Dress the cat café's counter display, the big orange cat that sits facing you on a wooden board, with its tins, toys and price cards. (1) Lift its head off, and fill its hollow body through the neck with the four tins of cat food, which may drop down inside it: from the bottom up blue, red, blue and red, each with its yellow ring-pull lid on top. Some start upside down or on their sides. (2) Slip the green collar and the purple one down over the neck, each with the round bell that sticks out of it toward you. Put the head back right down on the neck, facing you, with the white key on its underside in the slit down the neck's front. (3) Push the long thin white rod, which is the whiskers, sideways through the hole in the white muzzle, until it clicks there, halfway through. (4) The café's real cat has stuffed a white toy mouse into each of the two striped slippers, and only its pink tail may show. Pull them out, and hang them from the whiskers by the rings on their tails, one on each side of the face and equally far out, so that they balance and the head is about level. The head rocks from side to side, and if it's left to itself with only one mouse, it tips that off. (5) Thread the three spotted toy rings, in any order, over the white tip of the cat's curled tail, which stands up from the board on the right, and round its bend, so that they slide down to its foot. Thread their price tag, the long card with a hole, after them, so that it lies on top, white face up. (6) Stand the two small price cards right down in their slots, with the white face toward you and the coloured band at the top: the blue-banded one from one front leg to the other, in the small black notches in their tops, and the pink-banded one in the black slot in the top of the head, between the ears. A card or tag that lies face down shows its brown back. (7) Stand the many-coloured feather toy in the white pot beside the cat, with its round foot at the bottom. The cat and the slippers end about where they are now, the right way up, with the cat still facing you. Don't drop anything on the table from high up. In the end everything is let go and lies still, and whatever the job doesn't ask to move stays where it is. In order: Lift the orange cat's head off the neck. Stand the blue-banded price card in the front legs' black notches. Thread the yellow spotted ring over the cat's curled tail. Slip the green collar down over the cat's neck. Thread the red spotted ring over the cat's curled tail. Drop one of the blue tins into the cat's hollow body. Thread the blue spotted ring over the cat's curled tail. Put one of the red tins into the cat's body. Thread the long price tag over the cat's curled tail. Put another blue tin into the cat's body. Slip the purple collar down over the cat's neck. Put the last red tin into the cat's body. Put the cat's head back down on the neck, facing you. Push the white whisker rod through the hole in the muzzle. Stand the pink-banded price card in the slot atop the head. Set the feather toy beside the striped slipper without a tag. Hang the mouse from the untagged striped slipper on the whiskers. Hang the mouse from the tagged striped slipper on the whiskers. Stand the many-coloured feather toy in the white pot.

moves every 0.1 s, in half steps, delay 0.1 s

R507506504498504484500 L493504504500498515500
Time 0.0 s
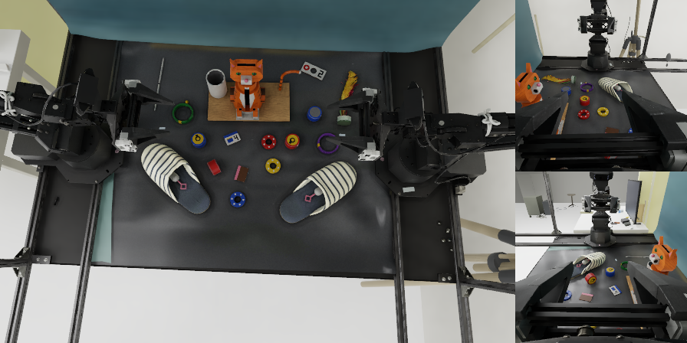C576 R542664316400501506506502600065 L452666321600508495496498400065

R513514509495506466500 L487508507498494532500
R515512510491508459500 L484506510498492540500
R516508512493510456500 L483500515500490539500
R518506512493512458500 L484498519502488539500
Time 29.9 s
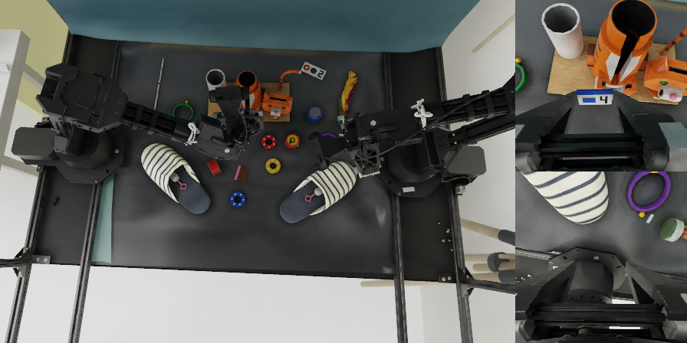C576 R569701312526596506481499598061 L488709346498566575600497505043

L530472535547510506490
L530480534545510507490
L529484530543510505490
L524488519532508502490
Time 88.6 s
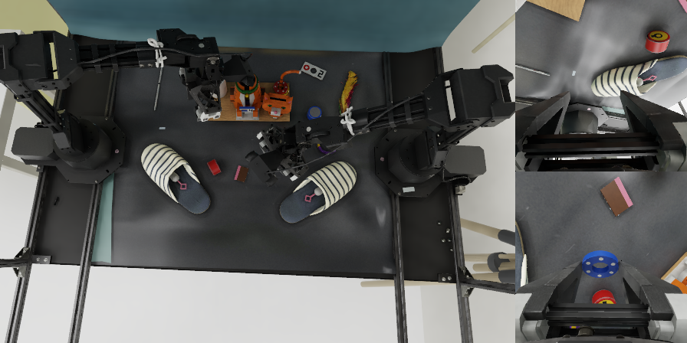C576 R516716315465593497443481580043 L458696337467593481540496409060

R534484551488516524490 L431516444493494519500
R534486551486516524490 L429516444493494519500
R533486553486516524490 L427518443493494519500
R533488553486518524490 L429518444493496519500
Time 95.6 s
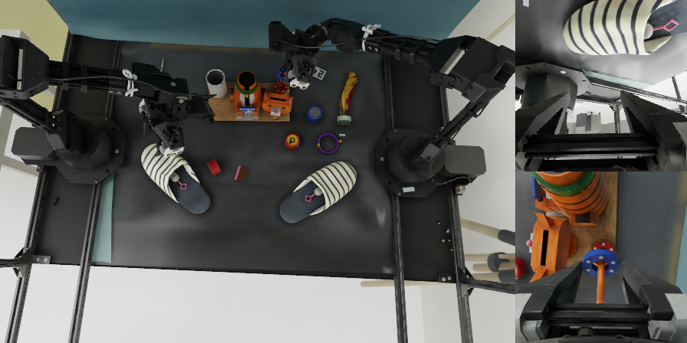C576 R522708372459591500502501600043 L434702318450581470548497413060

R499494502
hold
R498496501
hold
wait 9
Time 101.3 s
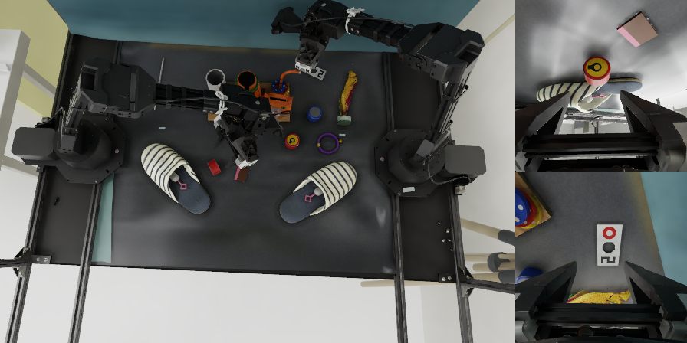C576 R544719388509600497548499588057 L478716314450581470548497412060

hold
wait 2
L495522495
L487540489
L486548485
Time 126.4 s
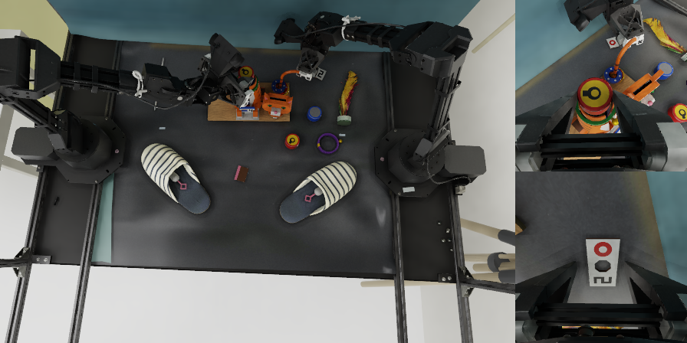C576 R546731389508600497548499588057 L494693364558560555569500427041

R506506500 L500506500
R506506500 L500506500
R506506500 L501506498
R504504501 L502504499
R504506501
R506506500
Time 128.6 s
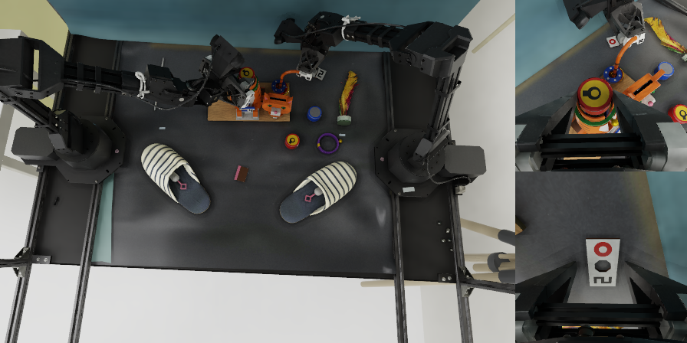C576 R546731389508600497548499588057 L495695364558560555569499428041

R506506500 L496518499
R504506499 L495514497
R504504501 L493514498
R504504501 L495514497
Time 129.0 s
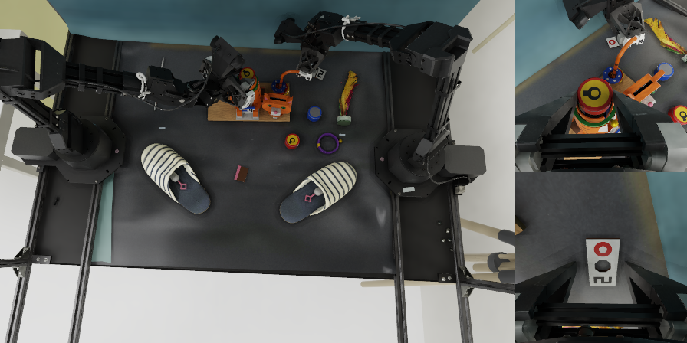C576 R546731389508600497548499588057 L495695364558560555569499428041

R506506500 L493514498
R506506500 L493516498
R506506500 L493516498
R506506500 L494514500
R504506501 L494516500
R506506500 L494516500
R504506501 L494514500
R504506499 L499482496500500500490
R504504501 L502452491499502498490
R506506500 L504420482501500496490
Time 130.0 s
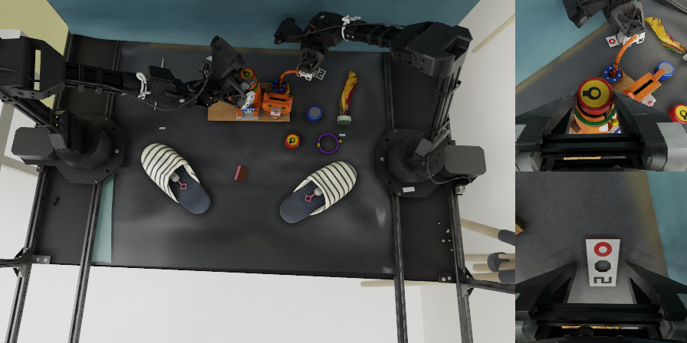C576 R546731389508600497548499588057 L494693364558560555569500428041

R504506499 L505398474502500493490
R504506501 L503440481
R506506500 L500484492499502498490
R504506501 L499510502
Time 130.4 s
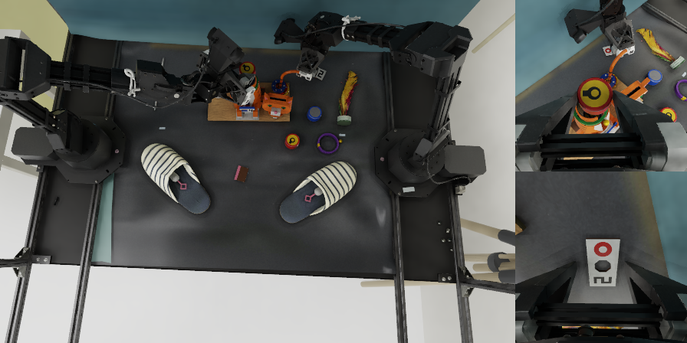C576 R546731389508600497548499588057 L495684361559559555569499428041

R504506501 L498514507
R506506500 L493522512
R506506500 L491526513501498504490
R506506500 L491526513
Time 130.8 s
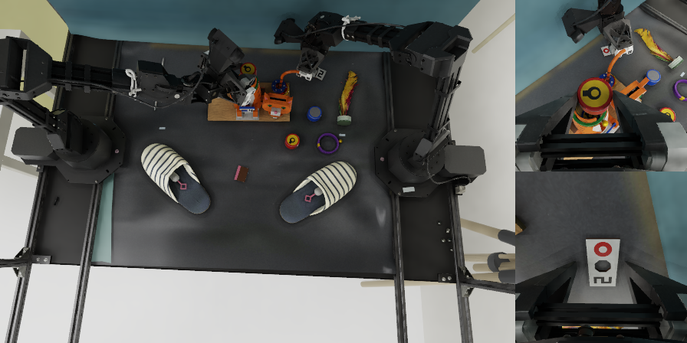C576 R546731389508600497548499588057 L495686362559559555569498428041

R504506501 L492526510500500506490
R506506500 L492524508
R504506501 L492516508
R506506500 L491510506
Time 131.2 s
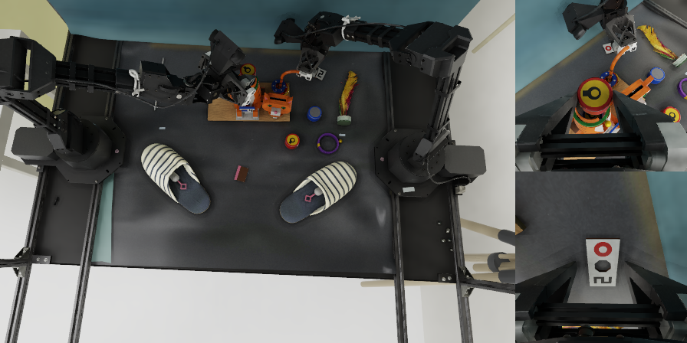C576 R546731389508600497548499588057 L495688362559560555569499428041

R504504501 L493510504
R504506501 L495510503
R504506501 L493510504
R506506500 L493510504
R506506500 L495506503
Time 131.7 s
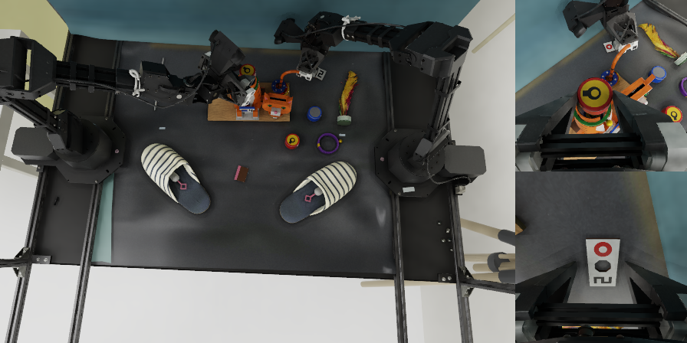C576 R546731389508600497548499588057 L495689363558560555569499428041

R504504501 L497502503
R504504501
R504504501
R506506500
R504504501 L501508502
R506506500 L501512502
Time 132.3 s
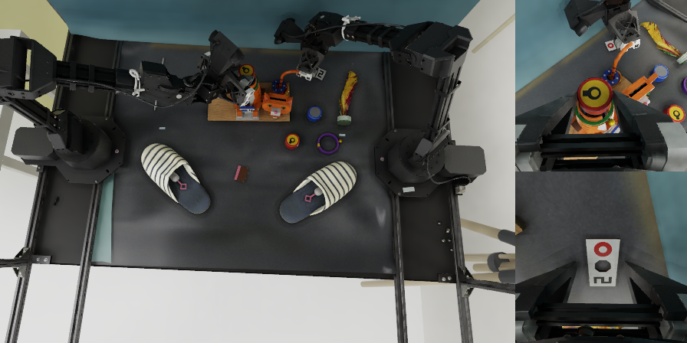C576 R546731389508600497548499588057 L494690363558560555569500427041

R506506500 L499516502
R504506501 L499516502
R504506501 L499518504
R506506500 L498520507
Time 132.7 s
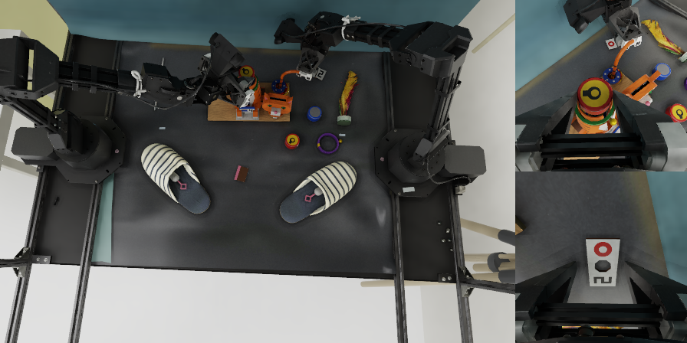C576 R546731389508600497548499588057 L494692363558560555569500427041

R506506500 L499512504
R504504501 L499506502
R504506501 L498504501
R506506500
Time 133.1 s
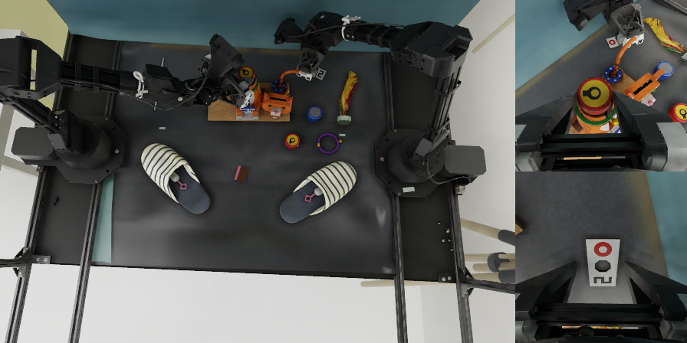C576 R546731389508600497548499588057 L494694364558560555569500427041

R506506500
R504506501
R506506500
R506506500
R506506500
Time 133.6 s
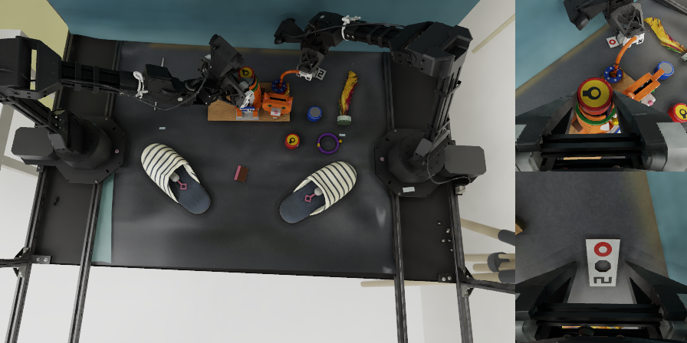C576 R546731389508600497548499588057 L494694364558560555569500428041

R504506501
R504504501
R504506501
R504504501
R506506500
R504506499
R506506500
R506506500
R504506501
R504506501
R506506500 L502506499
R506506500 L500512500
R504504501 L500512500
R504504501 L500512500
R504506501 L499516498
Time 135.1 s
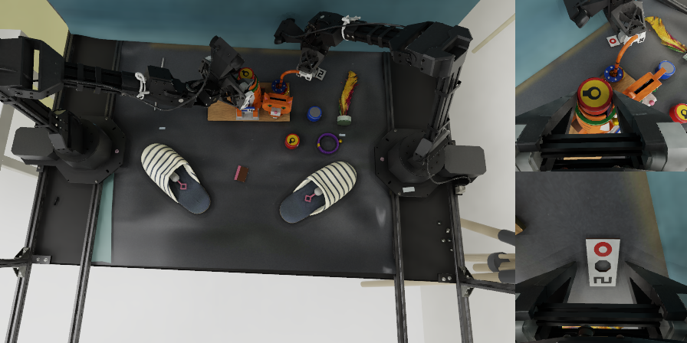C576 R546731389508600497548499588057 L494695364558560555569500428041

R506506500 L498514499
R506506500 L498510499
R504506499 L500504500
R506506500 L498504501
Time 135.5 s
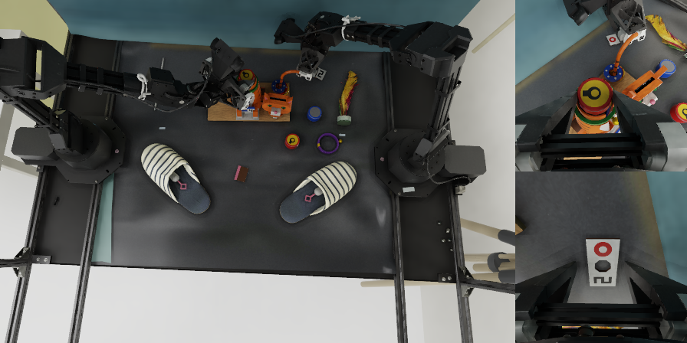C576 R546731389508600497548499588057 L494697364558560555569500428041

R504506499 L498504501
R504504501
R506506500
R504506501
R506506500
R506506500
R506506500
R504504501
R504506499
R504498501 L500500500500500500515
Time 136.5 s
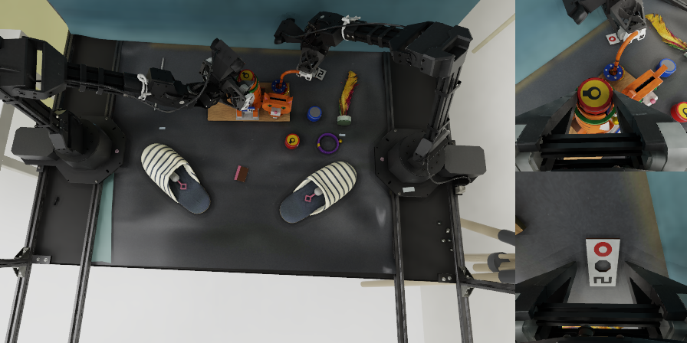C576 R546731389508600497548499588057 L494697364558560555569500427042

R503492503501502502500 L498502501500498500515
R503492503501502502465 L500472500500498500511
R503492503501502502465 L502448499
R501468504503498512478 L504448499
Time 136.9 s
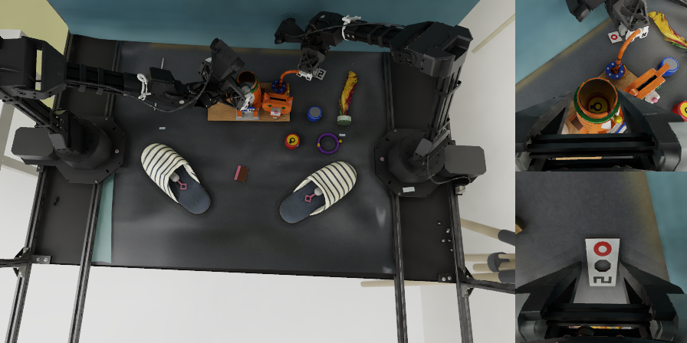C576 R546731389508600496548499588035 L493696364556562555569502428055

R501444502506494521488 L508456498500500492500
R495430503511492534488 L510470497500502492500
R494432502511492543488 L510474497500502494500
R494438500512492544490 L510476497502502493500
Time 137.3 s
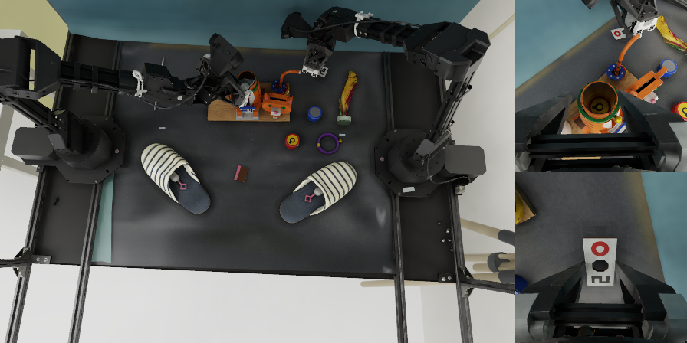C576 R547723389492600500542503590035 L493694364556562555570501428055

R495440497510494545490 L508476498503502495500
R493438498510494547490 L510480497
R495436495511494549490 L507488496
R495436495511494549490 L505494497
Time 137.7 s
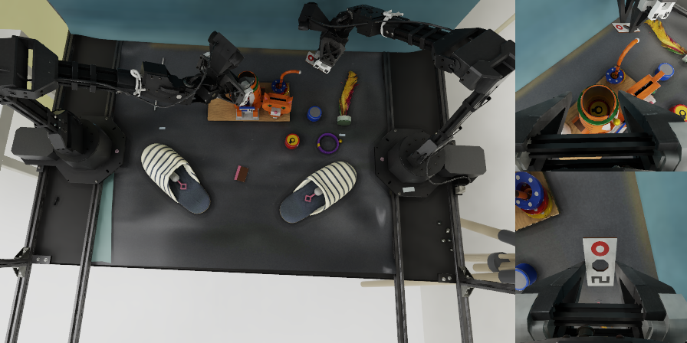C576 R548714388462593504533509594035 L494691364557560555569500428055

R495436495510494547490 L503496497
R495436495510494547490 L503496497
R496434493508494547490
R500436492508494547490
